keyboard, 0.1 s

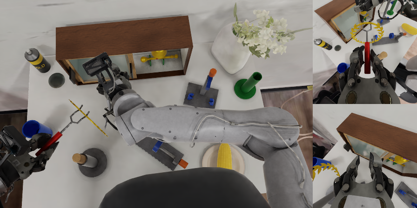R -153 731 319, -46 46 76, 85 -2 53, 28. L -287 714 102, 59 48 66, 75 0 -67, 16. Camera 975, 0 96 28, 100 0 0

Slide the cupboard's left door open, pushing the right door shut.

R> a11 f10 s1 q1 x1 L> a11 f2 s3 q1 x16
